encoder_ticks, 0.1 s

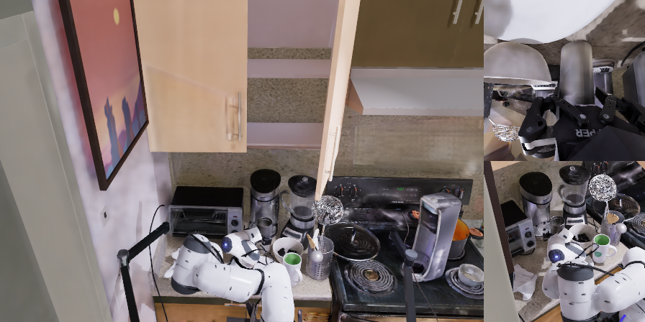R joints -85 -70 117 -146 26 196 65, 579 60 100, 76 -48 -45, 53 85 0, 82. Camera -934 46 1397, 87 7 -49, 8 -100 0
1080,1254,3377,389,2342,4274,2785,82

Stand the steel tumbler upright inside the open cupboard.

1085,1255,3376,386,2343,4272,2785,42
